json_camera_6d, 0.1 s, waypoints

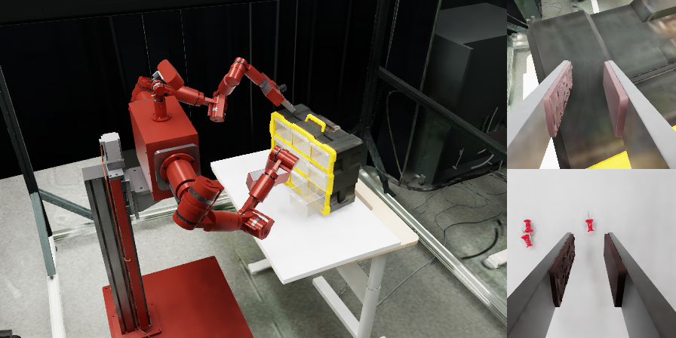R 39 107 1991, -13 56 82, 92 -23 31, 23. L 156 -257 2031, 68 50 53, 23 54 -81, 24. Camera 1263, 0 -83 -56
{"right": {"position": [0.039, 0.107, 1.991], "rotation": [-0.357, -0.799, 0.483, 0.924, -0.228, 0.306], "gripper": 0.023}, "left": {"position": [0.156, -0.257, 2.031], "rotation": [0.694, -0.673, -0.255, 0.228, 0.542, -0.809], "gripper": 0.024}}

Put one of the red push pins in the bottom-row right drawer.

{"right": {"position": [0.037, 0.104, 1.992], "rotation": [-0.353, -0.805, 0.476, 0.923, -0.218, 0.316], "gripper": 0.023}, "left": {"position": [0.158, -0.262, 2.027], "rotation": [0.696, -0.671, -0.256, 0.225, 0.542, -0.810], "gripper": 0.024}}
